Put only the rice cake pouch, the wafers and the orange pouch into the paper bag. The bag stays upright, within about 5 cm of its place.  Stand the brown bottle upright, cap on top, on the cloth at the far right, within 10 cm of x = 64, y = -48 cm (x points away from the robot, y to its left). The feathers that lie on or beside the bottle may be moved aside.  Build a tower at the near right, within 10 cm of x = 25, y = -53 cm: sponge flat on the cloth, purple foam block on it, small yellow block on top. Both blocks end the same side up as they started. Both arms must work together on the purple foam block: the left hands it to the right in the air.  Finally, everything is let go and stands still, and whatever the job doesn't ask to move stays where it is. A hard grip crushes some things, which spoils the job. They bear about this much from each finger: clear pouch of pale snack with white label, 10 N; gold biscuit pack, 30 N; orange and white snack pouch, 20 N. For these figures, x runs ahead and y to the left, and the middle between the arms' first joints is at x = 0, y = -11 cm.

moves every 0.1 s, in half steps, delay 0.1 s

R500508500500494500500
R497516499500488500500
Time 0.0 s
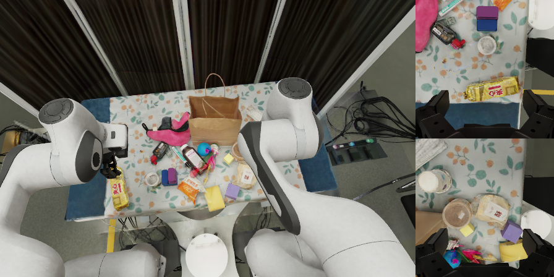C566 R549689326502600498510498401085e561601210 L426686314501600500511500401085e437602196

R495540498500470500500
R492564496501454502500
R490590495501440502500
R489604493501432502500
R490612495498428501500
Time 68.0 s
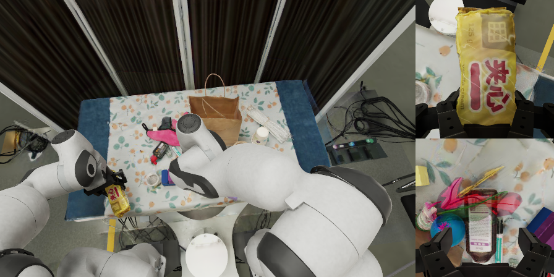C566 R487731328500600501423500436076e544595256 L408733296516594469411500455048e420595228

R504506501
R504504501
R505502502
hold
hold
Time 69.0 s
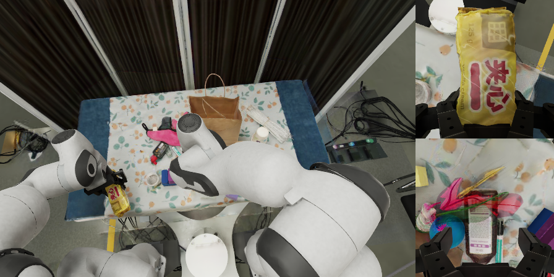C566 R487732329500600500423500436076e544596258 L409733297515594469411500455048e420595228

hold
R500512500
R499526498
R501558497
R502590495
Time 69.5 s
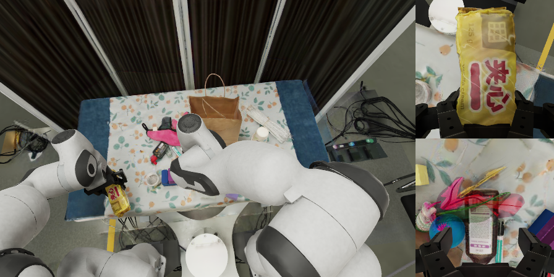C566 R487733329500600501424501435076e544596260 L409733297515594469411500455048e420595229

R502598493
R502596489496506501500
R509572488496506501500
R514548491
R524524483
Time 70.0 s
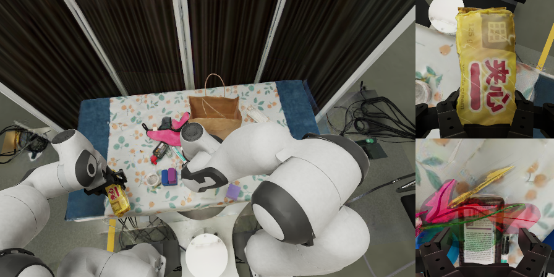C566 R488748328500600499425499434076e545600275 L408733297515594469411500455048e420595229

R531510474
R541502460
R551500448
R560500441499504492500
R562498442497504486500
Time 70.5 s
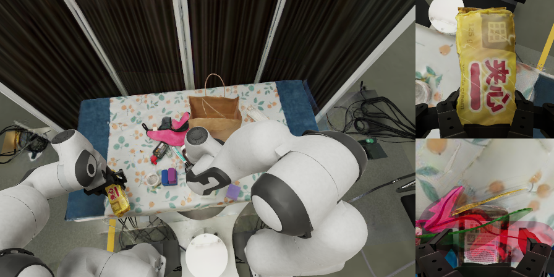C566 R491752325499600498424498435076e545601277 L408733297515594469411500455048e420595229

R545496461485506469500
R532494482473508454500
R513494506468508446500
R487500524468508446500
R471520532468508452500e438574605
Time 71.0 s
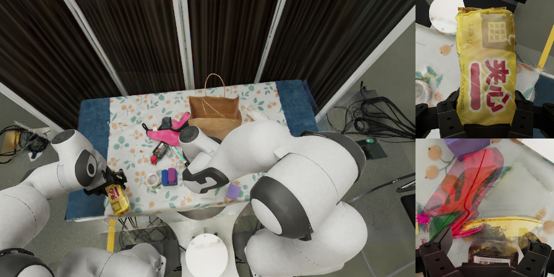C566 R499751319520597485424506435076e543602278 L409733297516594469411500455048e420595229

R469538532467510454500e426590613
R476542528474508463500
R480536522480508469500
R486522515490506478500
R495504510497504484500
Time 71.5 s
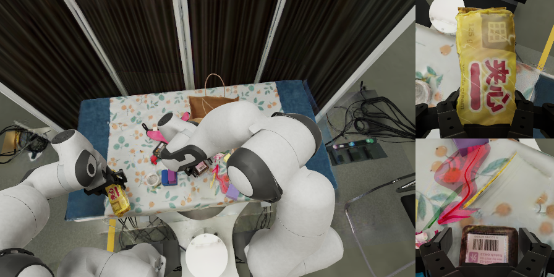C566 R494757324539586468425510435076e535614293 L409733297516594469411500455048e420595229

R500492506502502489500
R503484503505502490500
R503486501506502492500
R504486501504502492500
R502486499504502492464
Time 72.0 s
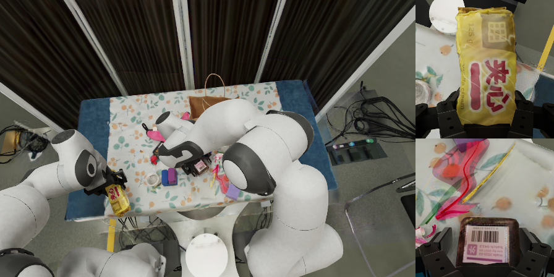C566 R493758325541584466424511436076e533617297 L409733297516594469411500455048e420595229

R502488499502500495464
R502490499503500497465
R509494501502500499480
R513498500500500500482
R510496499500500500482
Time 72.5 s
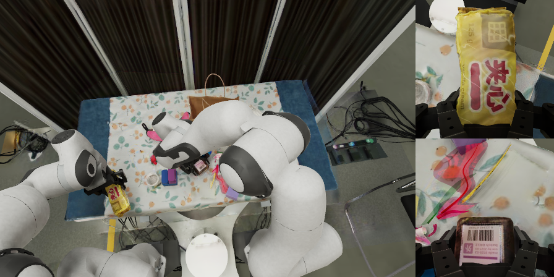C566 R493757325544584467424514436059e531617296 L409733297516594469411500455048e420595229

R505496496501500502482
R504496494
R504496494
R503496497
hold
R497498503
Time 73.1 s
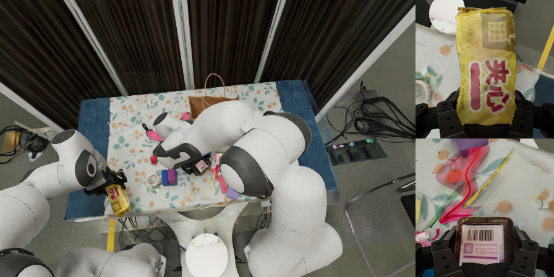C566 R494757324544583467424515436059e532617295 L409733297516594469411500455048e420595229

R495498504
R494500502
R496502499
R496492495
R497482492
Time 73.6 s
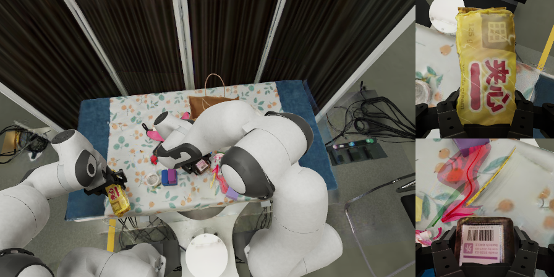C566 R494756325543584468424515437059e532616295 L409733297516594469411500455048e420595229

R498456484e499470462
R500430477e503456442
R501404468
R503386461
R504398463
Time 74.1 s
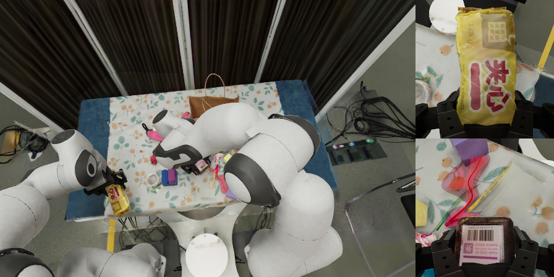C566 R494748323543585468424514436059e534611290 L409733297516594469411500455048e420595229

R502418465
R501450472
R498476475493502498490
R495492480491502499490
R491498482491502499490
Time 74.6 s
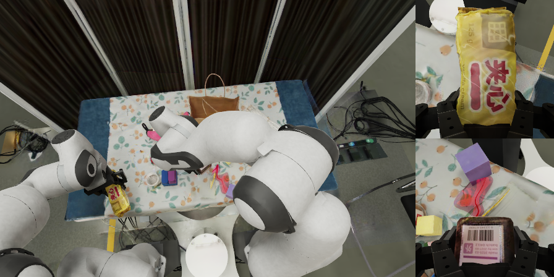C566 R495737321543585470425516436059e536604279 L409733297516594469411500455048e420595229

R490496484491502499490
R488496485492502501490
R490496489494502500490
R490498497
R494498502
